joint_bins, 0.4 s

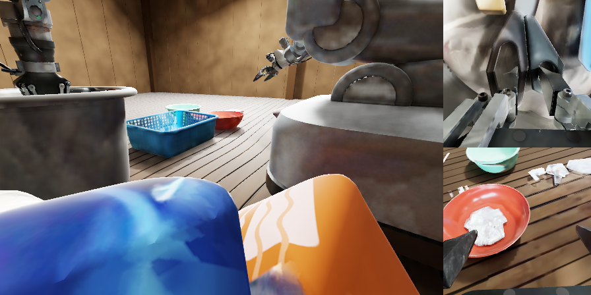R joints -109 51 48 119 51 -19 16, 382 -438 292, 80 -15 -58, -19 -98 -1, 101. L joints -46 -42 146 -73 -129 27 10, 438 525 206, 9 1 -100, 1 -100 0, 22. Camera -153 670 330, 55 -76 -35, -81 -59 0

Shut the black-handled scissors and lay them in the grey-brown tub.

128 128 128 128 128 128 128 255 129 128 128 128 128 127 128 34
